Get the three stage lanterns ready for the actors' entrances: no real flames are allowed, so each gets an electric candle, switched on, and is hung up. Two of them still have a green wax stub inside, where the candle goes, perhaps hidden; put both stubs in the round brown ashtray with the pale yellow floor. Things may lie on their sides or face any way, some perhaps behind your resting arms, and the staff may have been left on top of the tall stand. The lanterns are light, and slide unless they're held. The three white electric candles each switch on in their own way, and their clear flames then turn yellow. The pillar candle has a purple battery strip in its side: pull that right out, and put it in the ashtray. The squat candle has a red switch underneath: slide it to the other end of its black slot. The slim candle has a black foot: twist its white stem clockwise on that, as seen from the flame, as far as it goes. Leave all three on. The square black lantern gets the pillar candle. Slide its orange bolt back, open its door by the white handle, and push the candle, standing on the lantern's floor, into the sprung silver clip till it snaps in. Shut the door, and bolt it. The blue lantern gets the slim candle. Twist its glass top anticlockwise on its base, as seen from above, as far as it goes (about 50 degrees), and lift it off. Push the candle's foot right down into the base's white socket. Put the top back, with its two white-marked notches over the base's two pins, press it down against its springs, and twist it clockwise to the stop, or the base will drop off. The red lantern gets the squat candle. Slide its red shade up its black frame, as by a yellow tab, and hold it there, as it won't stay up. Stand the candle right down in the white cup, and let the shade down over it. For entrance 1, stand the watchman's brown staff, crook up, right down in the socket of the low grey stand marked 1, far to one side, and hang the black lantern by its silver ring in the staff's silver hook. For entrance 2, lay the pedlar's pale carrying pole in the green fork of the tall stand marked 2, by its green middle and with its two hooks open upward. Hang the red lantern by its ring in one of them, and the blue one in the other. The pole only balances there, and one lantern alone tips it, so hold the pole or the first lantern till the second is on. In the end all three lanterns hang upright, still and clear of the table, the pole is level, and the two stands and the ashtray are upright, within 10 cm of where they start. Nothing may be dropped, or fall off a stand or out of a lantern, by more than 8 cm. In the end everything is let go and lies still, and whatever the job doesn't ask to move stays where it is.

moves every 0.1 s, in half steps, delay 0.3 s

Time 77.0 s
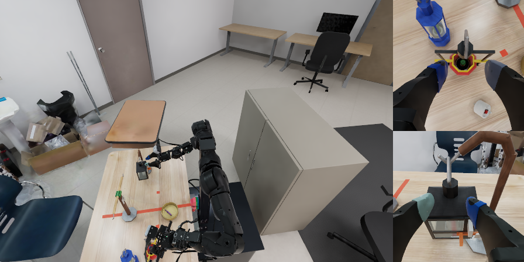C541 R418733438404517478478501598041e517702463 L450731322431570519526500597043e531668301

L471534506
L460534513
L458526508
L475514505501498504467
L492504501502498502467
L498498500500500500479
L498498500500500500489
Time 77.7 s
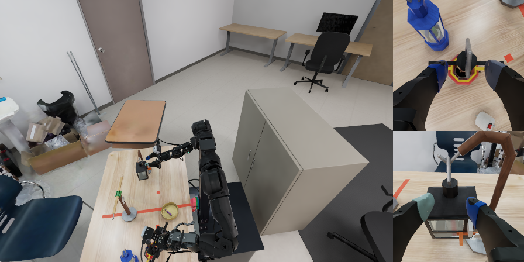C541 R418733438404517478478501598041e517702463 L444739324432571519526500597037e529681305

L498498500500500502489
L496498499500500502489
L498480502
L497460506
L474452557500502502490
L451454606502502502490
L438476645507500507490
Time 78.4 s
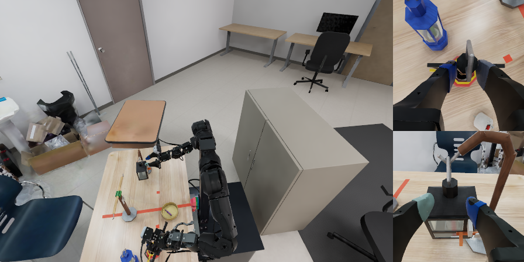C541 R418733438404517478478501598041e517702463 L444738324432571519525499597022e528683306

L434498644503494508490
L459518591501496504490
L483526538
L493524493
L496514497
